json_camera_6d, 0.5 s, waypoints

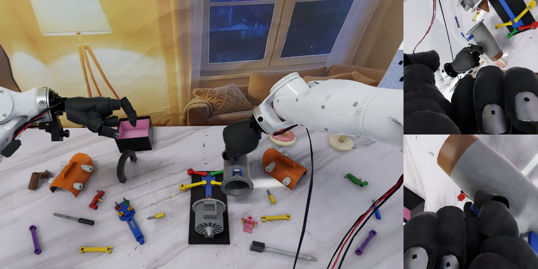R 101 52 709, 12 49 86, 98 5 -17, 7, tips -48 -121 187, -38 -134 192, -50 -116 104, -25 -109 113, -14 -106 108. L -186 -12 550, 80 59 -10, 44 -48 76, 43, tips -29 112 211, -14 155 213, -23 116 122, -2 109 119, 11 106 111. Camera 703, -2 -71 -70
{"right": {"position": [0.101, 0.052, 0.709], "rotation": [0.125, -0.869, 0.479, 0.985, 0.049, -0.167], "gripper": 0.007, "thumb": [-0.048, -0.121, 0.187], "index": [-0.038, -0.134, 0.192], "middle": [-0.050, -0.116, 0.104], "ring": [-0.025, -0.109, 0.113], "little": [-0.014, -0.106, 0.108]}, "left": {"position": [-0.186, -0.012, 0.550], "rotation": [-0.398, 0.653, 0.645, 0.443, -0.478, 0.758], "gripper": 0.043, "thumb": [-0.029, 0.112, 0.211], "index": [-0.014, 0.155, 0.213], "middle": [-0.023, 0.116, 0.122], "ring": [-0.002, 0.109, 0.119], "little": [0.011, 0.106, 0.111]}}

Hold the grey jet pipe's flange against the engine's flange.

{"right": {"position": [0.029, 0.067, 0.734], "rotation": [0.006, -0.896, 0.445, 1.000, -0.004, -0.020], "gripper": 0.000, "thumb": [-0.048, -0.121, 0.187], "index": [-0.038, -0.135, 0.192], "middle": [-0.050, -0.116, 0.104], "ring": [-0.025, -0.109, 0.113], "little": [-0.014, -0.106, 0.108]}, "left": {"position": [-0.185, -0.012, 0.550], "rotation": [-0.398, 0.653, 0.645, 0.443, -0.478, 0.758], "gripper": 0.045, "thumb": [-0.028, 0.113, 0.211], "index": [-0.013, 0.155, 0.213], "middle": [-0.023, 0.116, 0.122], "ring": [-0.002, 0.109, 0.119], "little": [0.011, 0.106, 0.111]}}
